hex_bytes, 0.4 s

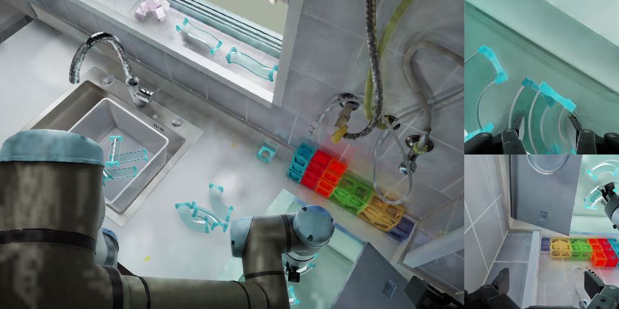R 316 527 40, 30 87 38, -82 3 57, 88. L 153 925 181, 0 100 0, 12 0 99, 54. Camera 1156, 0 88 47, 100 0 0

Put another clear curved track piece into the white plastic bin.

8008008008008008000007FE8007B2800800800612
